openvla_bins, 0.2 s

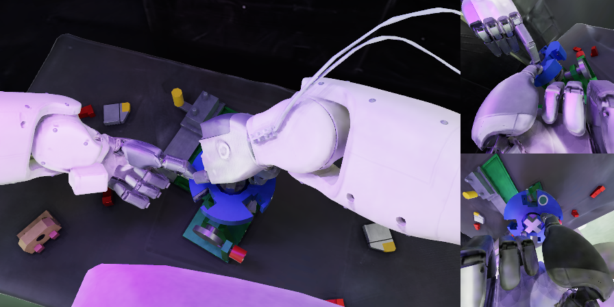R 5 27 613, 6 15 99, 98 18 -9, 54, tips -51 -61 202, -47 -124 203, -21 -75 99, -2 -79 92, 15 -87 82. L -60 43 640, 91 37 -16, 0 40 92, 27, tips -46 79 197, -45 117 199, -20 75 102, 0 77 96, 19 83 84. Camera 796, 0 -40 -92

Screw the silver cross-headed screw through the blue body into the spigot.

128 129 129 128 128 128 149 128 128 128 128 128 128 128 128 128 128 128 128 128 128 128 128 128 128 128 128 128 0 128 128 128 128 128 128 128 128 128 128 128 128 128 128 128
